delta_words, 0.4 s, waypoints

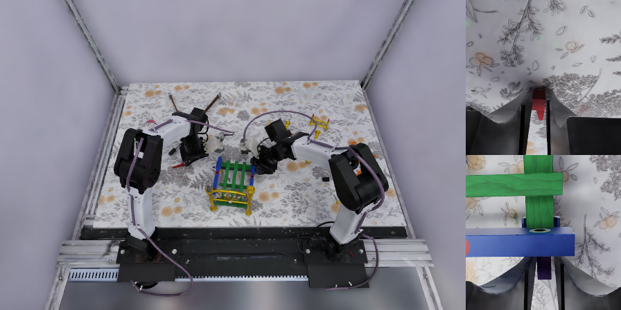R 83 914 474, -60 80 8, 17 3 99, 18. L -193 935 521, 2 100 0, 27 0 -96, 12. Camera 949, -2 86 51, 100 2 0

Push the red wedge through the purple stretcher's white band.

R near 1 tipaway 0 close 18 L left 2 up 9 near 5 tipnear 1 close 12
